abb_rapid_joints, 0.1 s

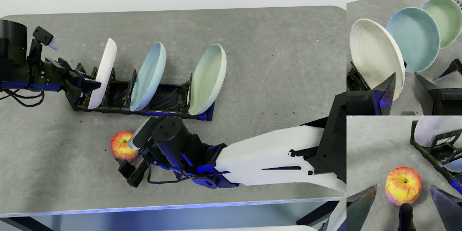R joints 57 102 43 29 0 -1, 261 82 58, 48 71 -52, 83 -55 0, 88. L joints -5 87 64 -28 38 24, 372 163 164, 42 -66 -62, -73 -65 20, 30. Camera -44 -7 610, 58 -2 -82, -4 -100 0
T_ROB_R: MoveAbsJ [56.6,101.9,43.1,28.6,0.4,-0.7], vmax, fine, tool0;
T_ROB_R: g_MoveTo 87.8;
T_ROB_L: MoveAbsJ [-5.1,86.7,63.9,-28.1,38.3,24.4], vmax, fine, tool0;
T_ROB_L: g_MoveTo 30.4;

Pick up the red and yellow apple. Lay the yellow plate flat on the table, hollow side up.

T_ROB_R: MoveAbsJ [56.5,105.2,44.4,30.9,0.4,-0.7], vmax, fine, tool0;
T_ROB_L: MoveAbsJ [-6.0,87.6,63.2,-25.5,36.9,22.6], vmax, fine, tool0;
T_ROB_L: g_MoveTo 29.8;
